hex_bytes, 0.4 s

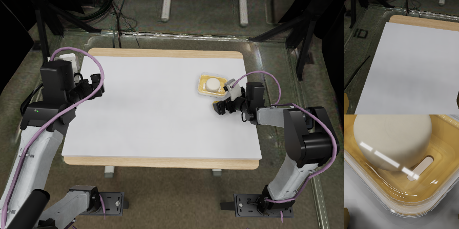R 248 841 453, -43 65 62, 83 1 56, 94. L -283 578 365, -16 62 77, 98 1 20, 94. Camera 854, 2 92 40, 100 -2 0

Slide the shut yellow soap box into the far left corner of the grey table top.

88C7B78DD8867E57A50008078007FC7FF8077FE000
